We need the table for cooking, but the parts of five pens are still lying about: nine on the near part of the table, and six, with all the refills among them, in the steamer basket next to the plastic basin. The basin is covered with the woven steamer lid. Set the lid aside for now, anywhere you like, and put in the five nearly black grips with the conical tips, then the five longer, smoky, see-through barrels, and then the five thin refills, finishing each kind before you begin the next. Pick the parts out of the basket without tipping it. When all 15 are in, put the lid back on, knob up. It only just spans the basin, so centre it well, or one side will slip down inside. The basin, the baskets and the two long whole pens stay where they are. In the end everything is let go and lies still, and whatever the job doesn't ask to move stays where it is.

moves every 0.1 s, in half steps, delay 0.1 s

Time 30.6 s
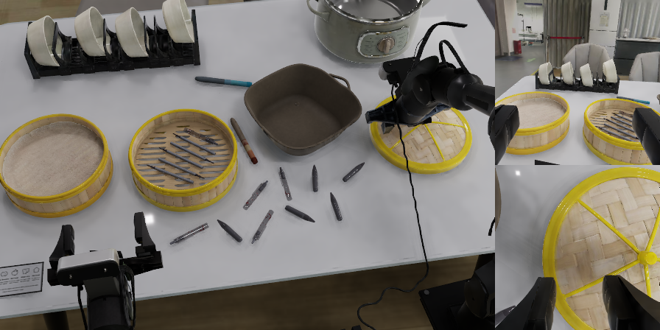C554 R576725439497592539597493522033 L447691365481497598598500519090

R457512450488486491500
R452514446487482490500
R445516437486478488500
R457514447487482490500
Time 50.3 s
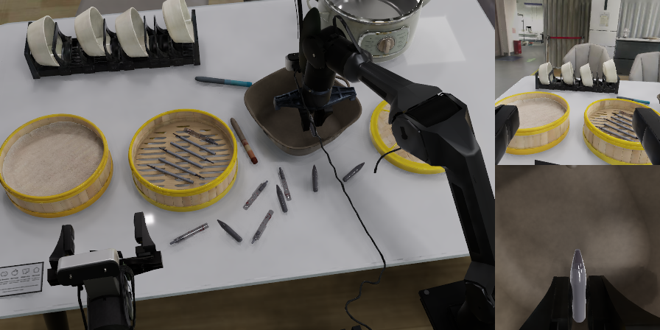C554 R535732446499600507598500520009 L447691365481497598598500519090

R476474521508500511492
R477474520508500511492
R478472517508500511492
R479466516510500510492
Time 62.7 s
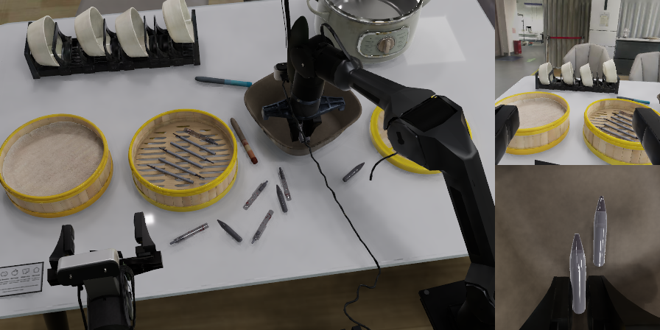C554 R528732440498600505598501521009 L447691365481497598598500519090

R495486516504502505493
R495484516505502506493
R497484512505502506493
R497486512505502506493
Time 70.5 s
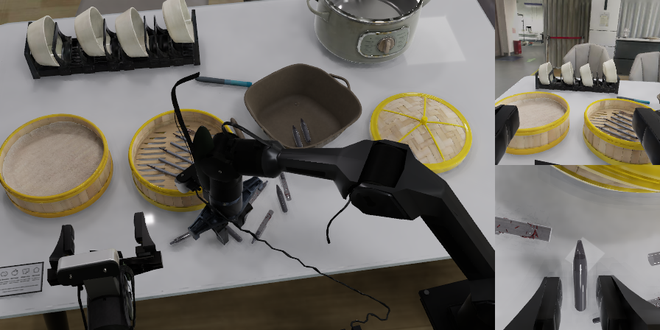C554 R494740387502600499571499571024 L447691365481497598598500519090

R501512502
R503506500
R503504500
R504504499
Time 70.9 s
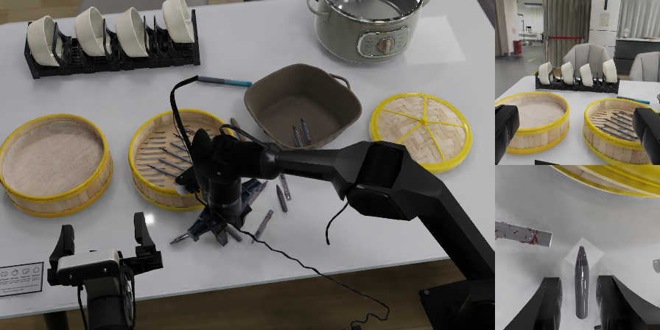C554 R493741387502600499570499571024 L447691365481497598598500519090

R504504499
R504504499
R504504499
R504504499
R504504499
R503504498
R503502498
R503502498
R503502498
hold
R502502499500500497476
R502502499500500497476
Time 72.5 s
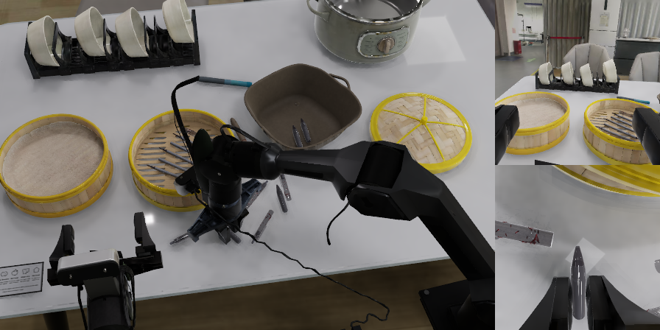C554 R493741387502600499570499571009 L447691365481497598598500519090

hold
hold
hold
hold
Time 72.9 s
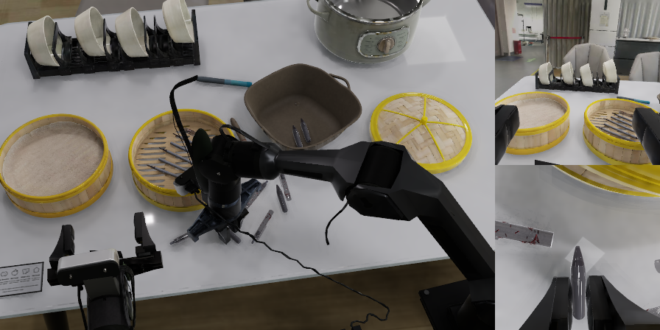C554 R493741387502600499570499571009 L447691365481497598598500519090

R500482500501500502492
R500462500504502505492
R501422504508504511492
R502382509512506519492
R506358535516508525492
R515354556518508527492
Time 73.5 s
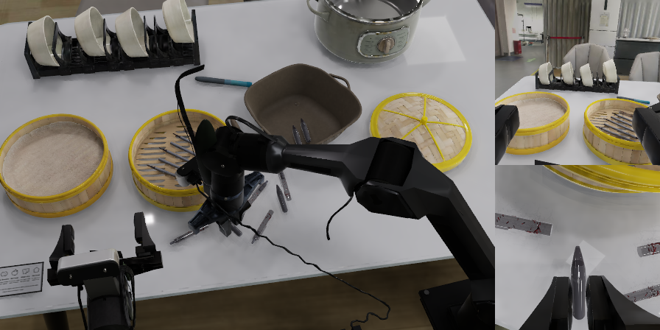C554 R493732388499600502571500570009 L447691365481497598598500519090

R524390575516508521492
R531424587514508515492
R529444591514506512492
R516456568511504512492
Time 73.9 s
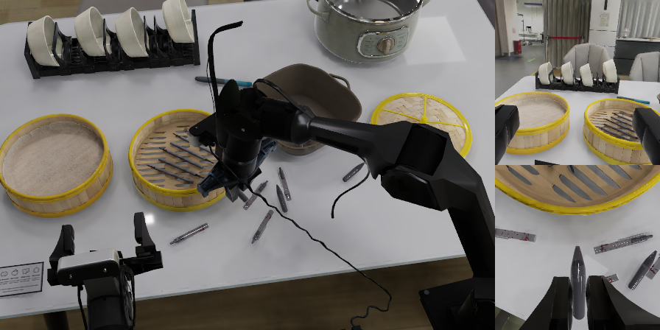C554 R497719398492599508574501567009 L447691365481497598598500519090

R515460569511504512492
R517464575513504510492
R522466589514504512492
R515470574513504510492
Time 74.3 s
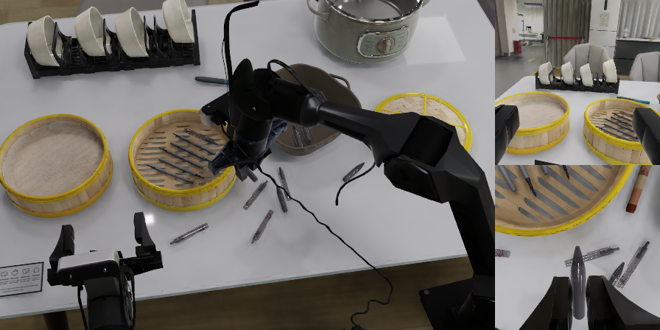C554 R502717407491599511576500565009 L447691365481497598598500519090

R515474576513504510492
R513478583513504510492
R518478594514504512492
R512478576511504512492
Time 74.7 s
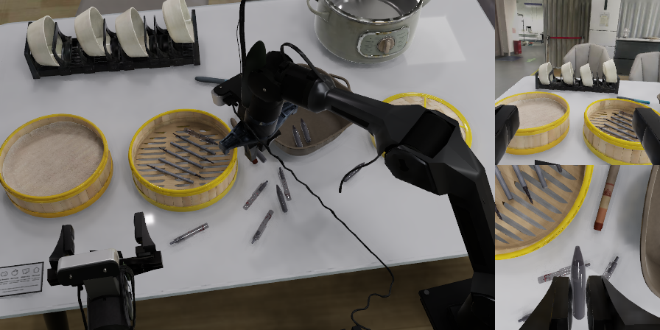C554 R506716418490599513578499563009 L447691365481497598598500519090

R513476578512504513492
R513474583515504514492
R515474594515504514492
R509472576512504513492
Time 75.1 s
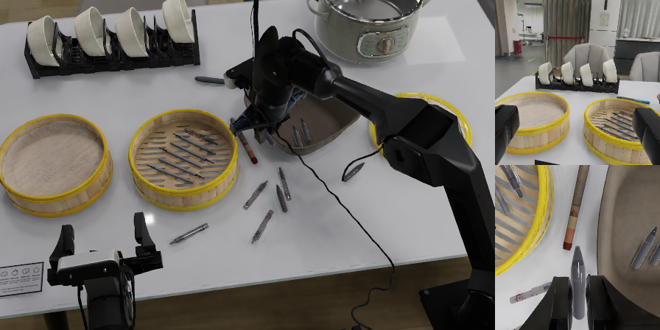C554 R511717429490598516579498561009 L447691365481497598598500519090

R509474576512504513492
R512478579512504513492
R519480591515504514492
R514478572514504512492
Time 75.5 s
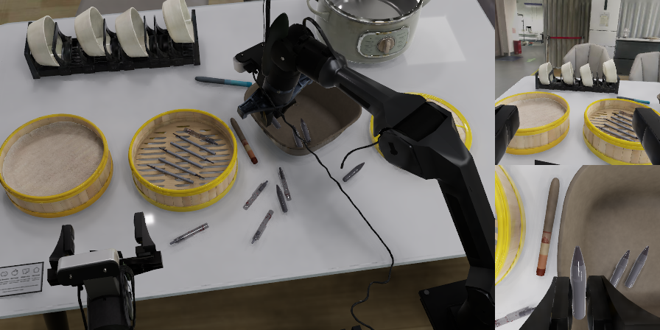C554 R514719441488597519581499559009 L447691365481497598598500519090

R512492566511504512492
R509504566510504510492
R509512571511504512492
R506502558511504512492
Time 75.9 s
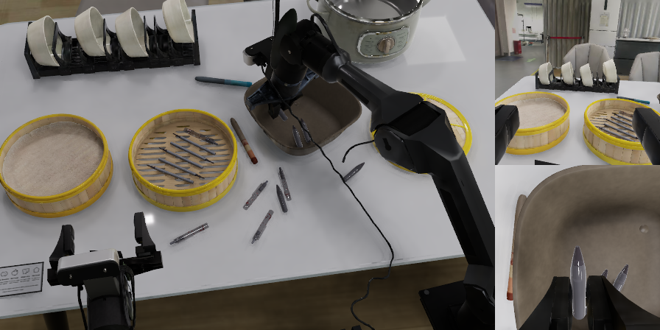C554 R518724450488597520582498557009 L447691365481497598598500519090

R499500546510504510492
R490496537510502510492
R488494534511502512492
R490492530508502511492
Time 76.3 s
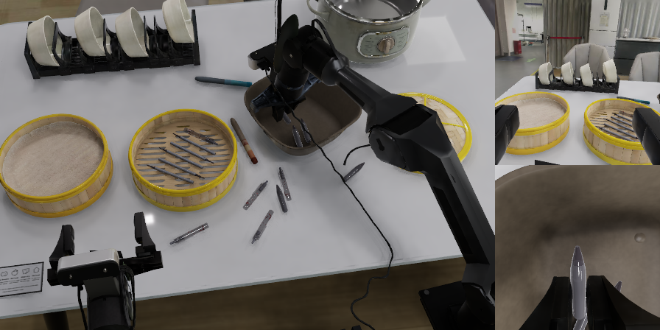C554 R520732454490598518583498555009 L447691365481497598598500519090

R493486530511504512492
R490476527511502512492
R489472526511502512492
R490476523510504510492
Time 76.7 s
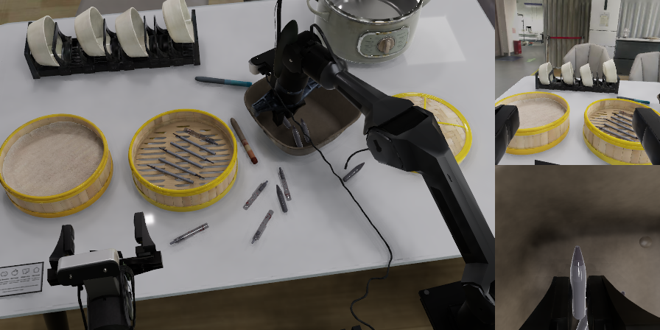C554 R520736455490598517584499555009 L447691365481497598598500519090

R488478524511504512492
R488476524511504512492
R488474524511506512492
R490472523510504510492
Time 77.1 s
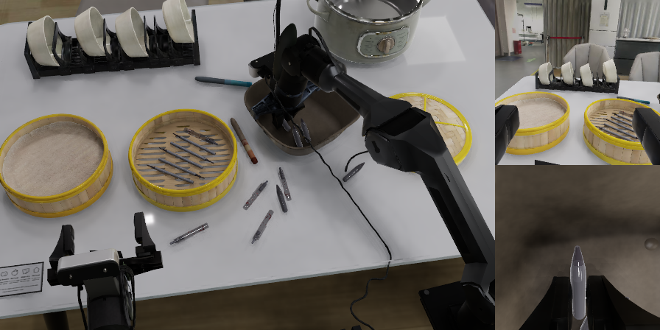C554 R520738455490598517584499554009 L447691365481497598598500519090

R490470523511504512492
R488468521511504512492
R490468520510502510492
R490468520510502510492
R490468520511502512492
R492470519510502510492
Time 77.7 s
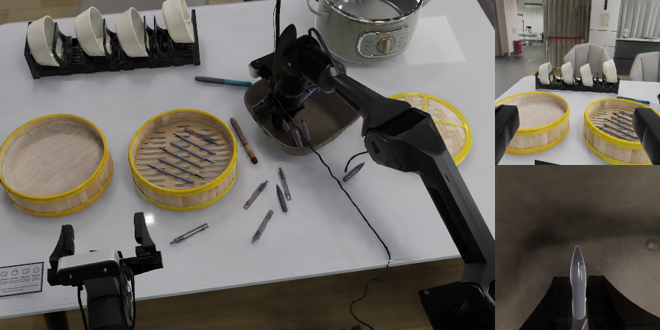C554 R520739455490598517585500553009 L447691365481497598598500519090

R494472515508502507492
R496478505505502504492
R497482502
R497488502
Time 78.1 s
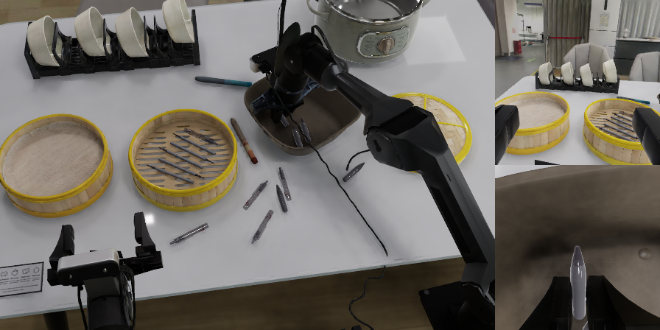C554 R519736457487597520585501552009 L447691365481497598598500519090

hold
hold
hold
R499502498500498500517
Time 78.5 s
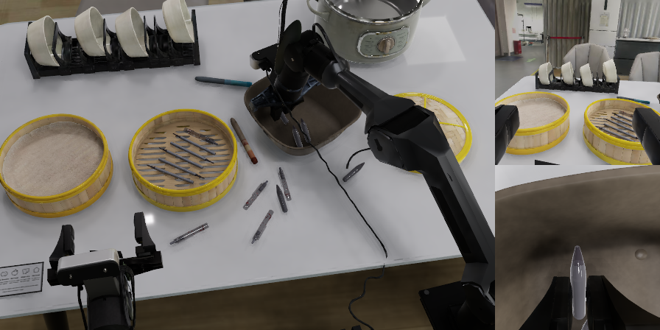C554 R519735458486597521585501552009 L447691365481497598598500519090

R499502498500498500517
R499502498500498500512
hold
hold
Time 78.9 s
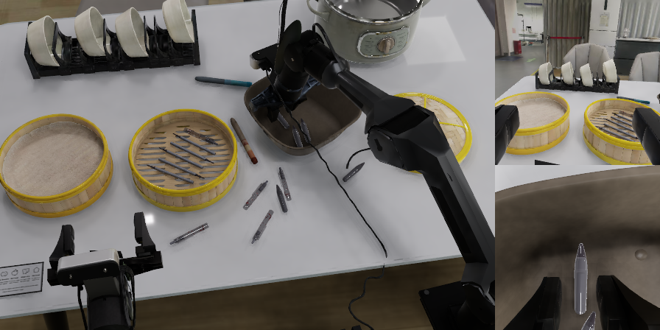C554 R519735458486597521585501552024 L447691365481497598598500519090

hold
hold
hold
hold
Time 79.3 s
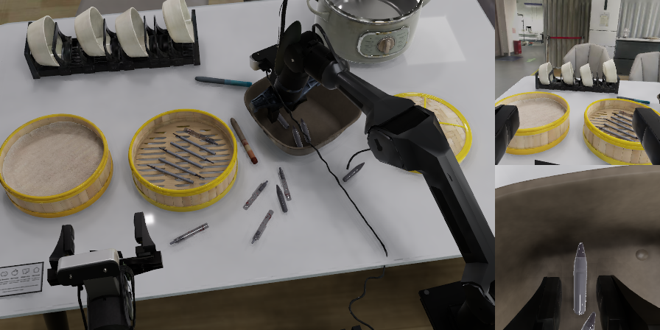C554 R519736458486597521585500552024 L447691365481497598598500519090

hold
R499480498501502502500
R499462498502502503500
R499428486505506506500
R500402470503510508500
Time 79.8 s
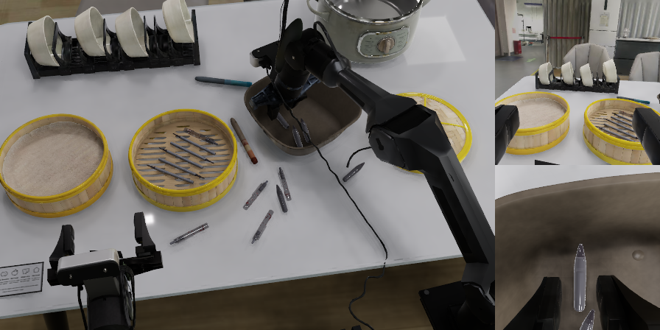C554 R519732458485596523585501552024 L447691365481497598598500519090

R501404434496512505500
R499416403490514500500
R500456390484512495500
R499488393482512493500
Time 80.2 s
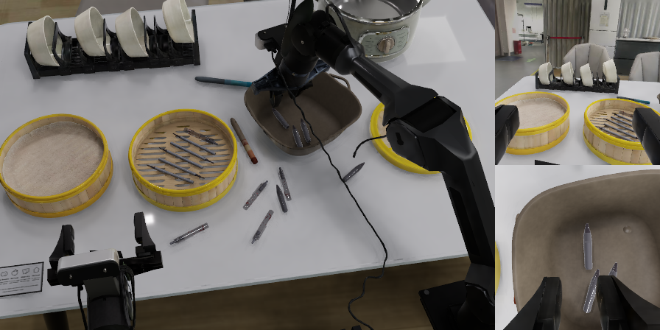C554 R519715448483596524588504547024 L447691365481497598598500519090

R504508402483512490500
R506516435487508492500
R506518438488508491500
R505520431488510491500
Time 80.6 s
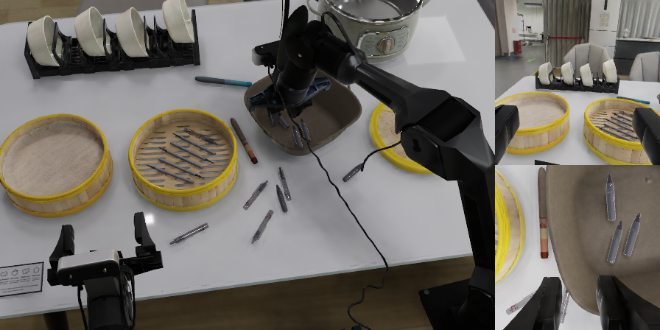C554 R518713433486598517590505543024 L447691365481497598598500519090

R506522418486512491500
R500520437490508493500
R501526439491508492500
R504534432490508490500
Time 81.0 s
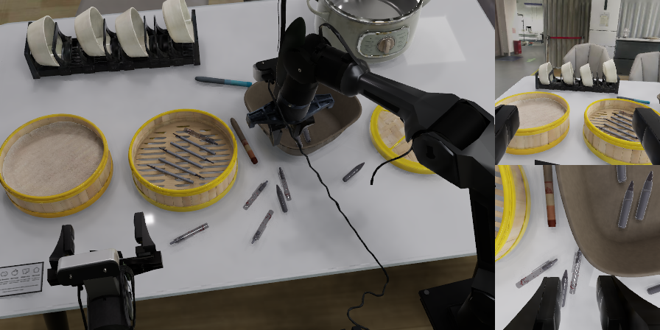C554 R518713422489599513592505538024 L447691365481497598598500519090

R505542421487510490500
R503536440490508490500
R504550449490508490500
R505568451490508490500
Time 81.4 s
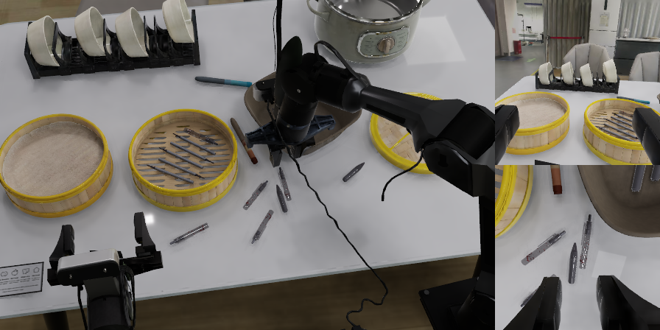C554 R518715411491599509594505534024 L447691365481497598598500519090

R507580447489510488500
R507566460492508489500
R506562471493506490500
R507562482493506490500
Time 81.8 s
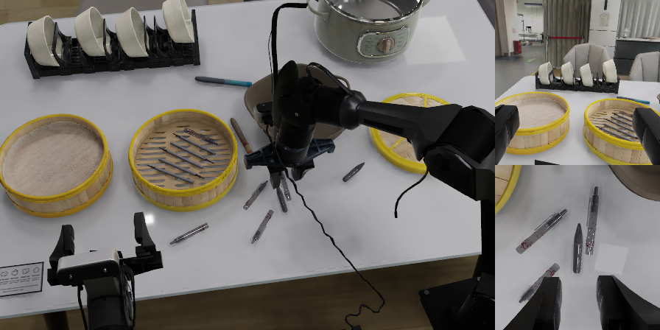C554 R519722404493600507595504530024 L447691365481497598598500519090

R510564487492506489500
R510562487490506487500
R510562487490504487500
R510554487490504487500
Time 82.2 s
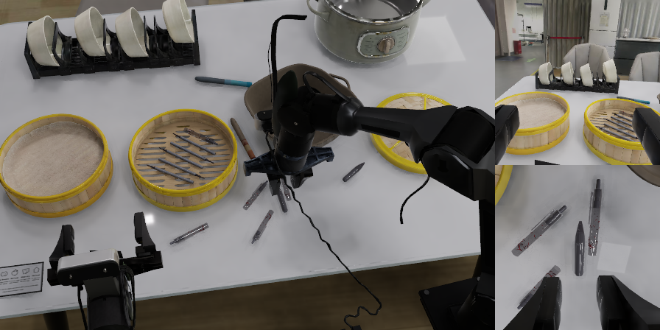C554 R518727403493600506596505527024 L447691365481497598598500519090

R510552487490504487500
R510552487489504488500
R510552487489506488500
R512554489488506487500
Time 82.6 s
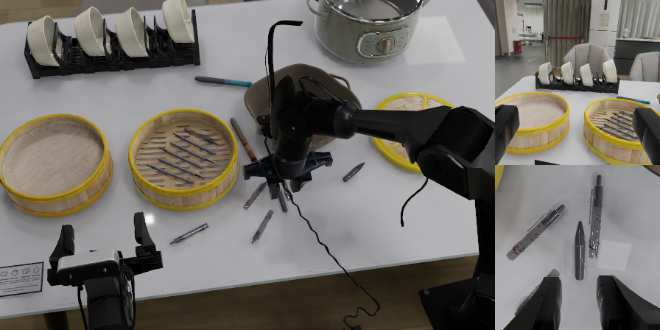C554 R518729403494600505597504526024 L447691365481497598598500519090

R513552488488506487500
R512546489490504487500
R512536489492502489500
R510534490493502490500
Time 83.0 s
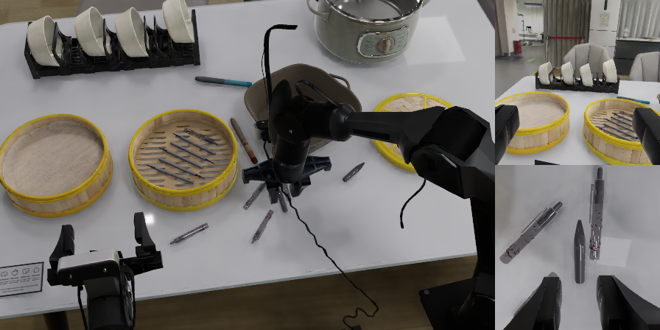C554 R518732402496600504597503524024 L447691365481497598598500519090

R513532490493502490500
R512532489492502489500
R510528490493502490500
R510518493495502494500
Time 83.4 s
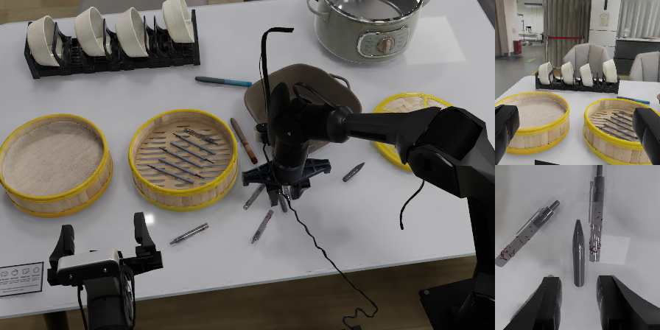C554 R519735402497600502597502523024 L447691365481497598598500519090

R505506496
R503500498
R503500498
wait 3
R503508500498498497493
R503514500498498497493
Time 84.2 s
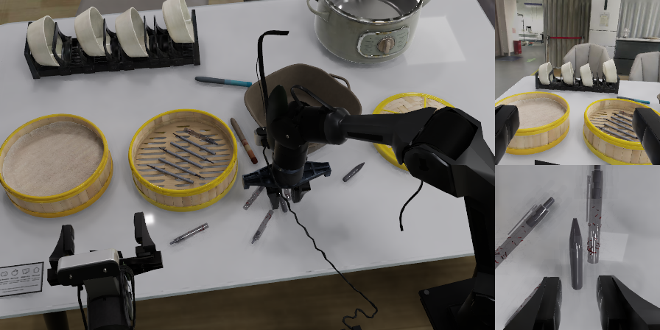C554 R519736402499600501597501522023 L447691365481497598598500519090

R501514502
R498514501499498498500
R497514502499498498500
R495512504
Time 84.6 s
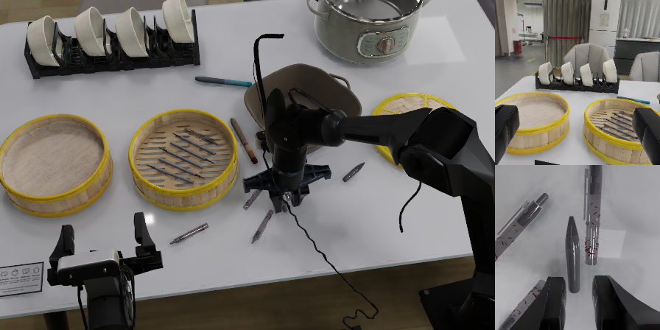C554 R520739401501600499597499522018 L447691365481497598598500519090

R496512505499498498500
R495510506
R492506506
R492502506
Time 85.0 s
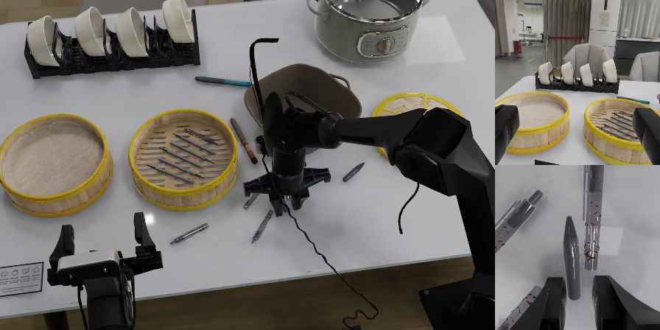C554 R520741401503600498597498522018 L447691365481497598598500519090

R494500505
R494500505
R494500505
R495502506
R497500502
R498500501
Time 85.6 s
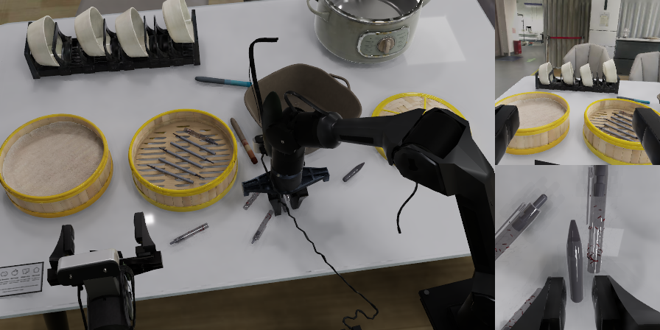C554 R520741401503600498597498523018 L447691365481497598598500519090

R498502501500500500482
R498500501500500500482
R498500501500500500492
R500500500500500500492
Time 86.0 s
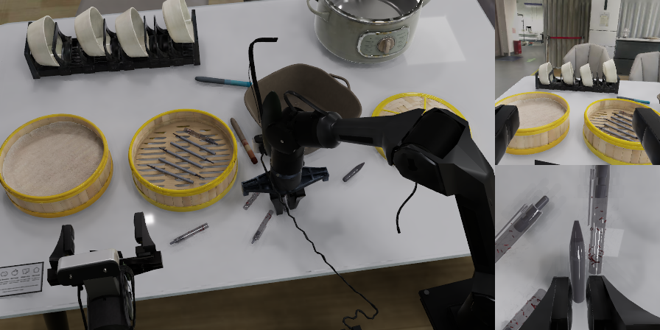C554 R519741401502600498597498523009 L447691365481497598598500519090

R500502500500500500492
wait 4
R500482500
R500462500
R502422503504500505492
R504386505508500507492
R508364527511500512492
R515358546514500512492
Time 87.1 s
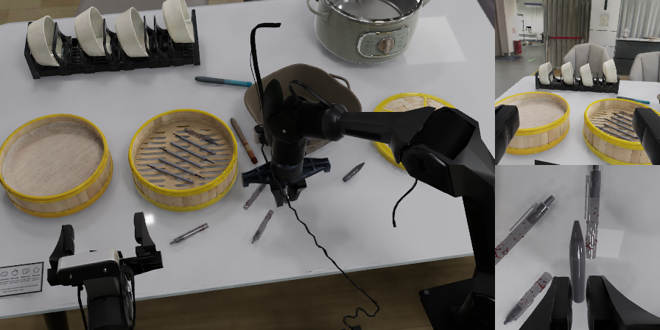C554 R519731402501600500597499524009 L447691365481497598598500519090

R526394568512500509492
R533426580510502507492
R535450584512502506492
R526468561508500504492
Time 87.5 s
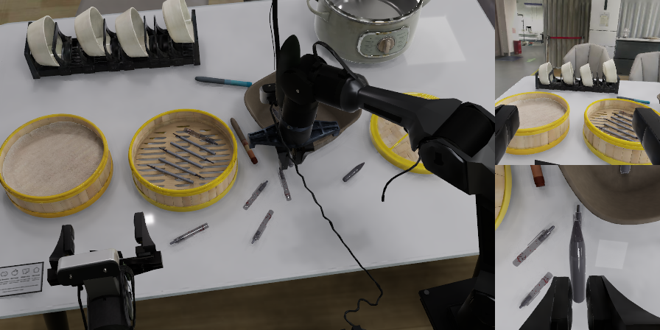C554 R521716412495600506597503524009 L447691365481497598598500519090

R524484562507500502492
R526492571507500502492
R531496584508500504492
R525492566508502504492
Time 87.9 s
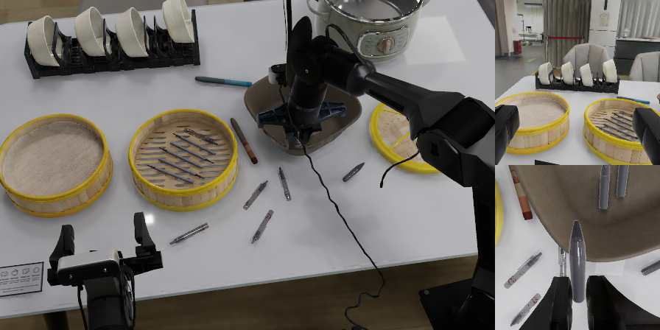C554 R525715423494599509597504524009 L447691365481497598598500519090

R524494565508502504492
R523494570508502504492
R525496584508500504492
R522492566508500504492
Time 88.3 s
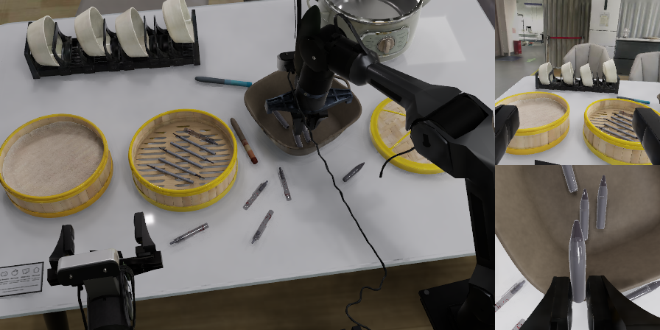C554 R529718434494599511597504524009 L447691365481497598598500519090

R522506559505500504492
R520518560504502502492
R521524564
R517514552
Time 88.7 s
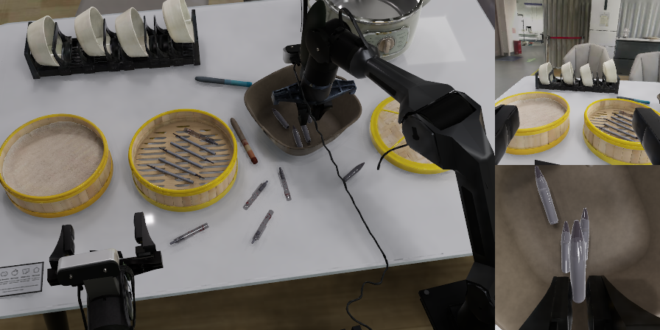C554 R532723443494599511597503524009 L447691365481497598598500519090

R512512536503500500492
R505510526501500502492
R504508522
R506504518501502502492
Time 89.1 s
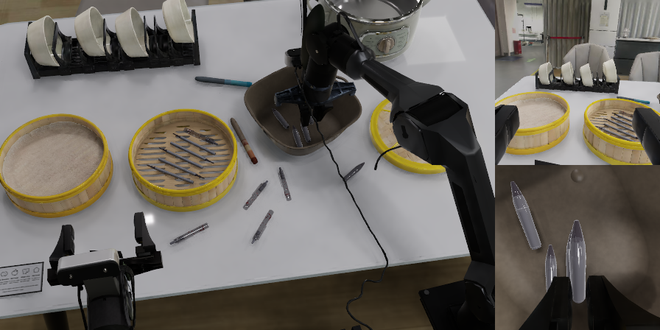C554 R534731448496600509597502525009 L447691365481497598598500519090

R506498518
R504488515
R502484513504502502492
R502484513
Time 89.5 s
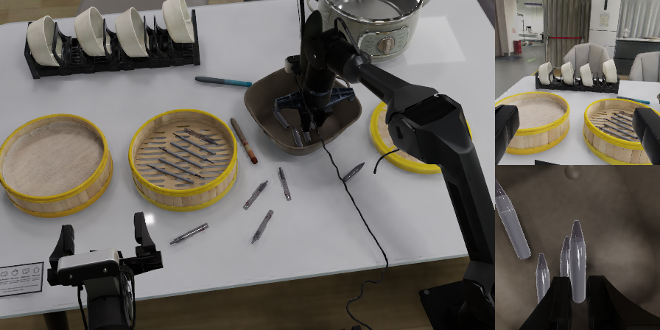C554 R535735449497600507597501524009 L447691365481497598598500519090

R501486512
R501488512
R501488512
R501484512505502504492
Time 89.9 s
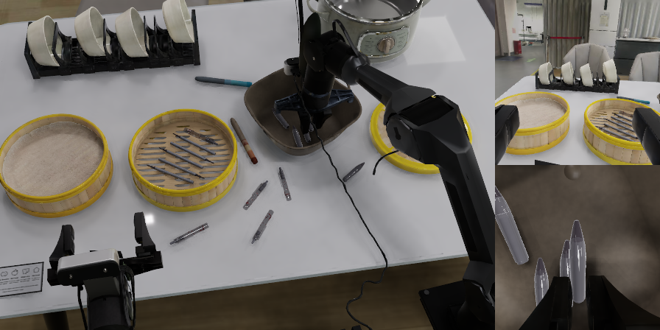C554 R535737449497600506597501524009 L447691365481497598598500519090

R503482510
R503478510
R503478510
R504478509
R504478509
R502480509
R502482509
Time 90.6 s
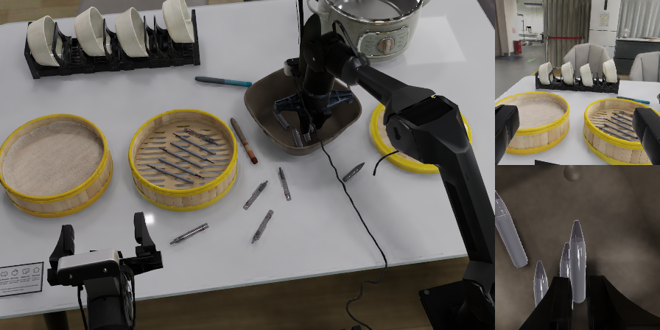C554 R535738450497600506597502524009 L447691365481497598598500519090

R500484507
R498484504
R497488502
R496494501
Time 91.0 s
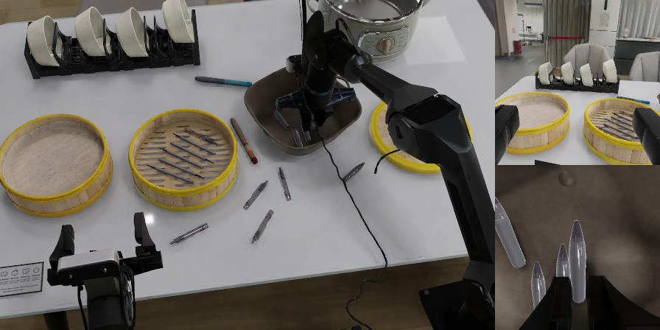C554 R535736450496600507597502523009 L447691365481497598598500519090

hold
hold
hold
R499502498500500500517
R499502498498500501517
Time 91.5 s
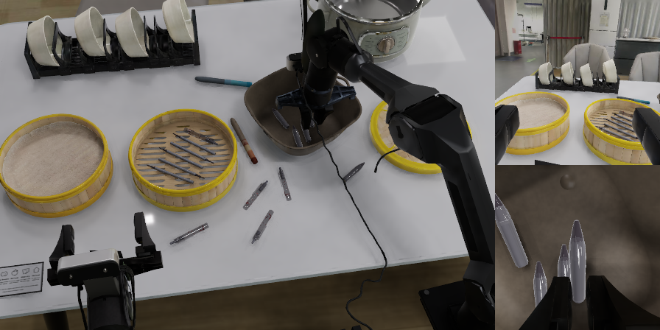C554 R535735451496600508597502523011 L447691365481497598598500519090

R499502498498500501512
hold
hold
hold
